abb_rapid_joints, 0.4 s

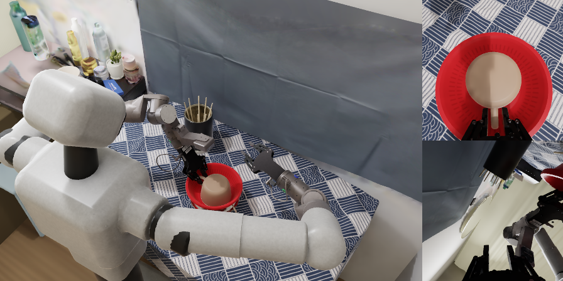R joints -77 110 36 -86 -119 66 -28, 426 -214 249, 32 95 6, -81 31 -50, 29. L joints -67 27 81 -98 -32 44 -47, 354 -88 105, -9 -57 -82, -99 17 -1, 22. Camera -336 -506 1154, 60 33 -73, 49 -87 0
T_ROB_R: MoveAbsJ [-77.1,110.4,35.9,-85.6,-119.1,66.2,-27.8], vmax, fine, tool0;
T_ROB_R: g_MoveTo 28.6;
T_ROB_L: MoveAbsJ [-66.7,26.8,81.3,-97.6,-31.6,44.4,-46.6], vmax, fine, tool0;
T_ROB_L: g_MoveTo 22.1;

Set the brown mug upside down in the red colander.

T_ROB_R: g_MoveTo 29.1;
T_ROB_L: MoveAbsJ [-70.4,31.3,79.4,-101.0,-33.0,45.8,-50.7], vmax, fine, tool0;
T_ROB_L: g_MoveTo 22.9;
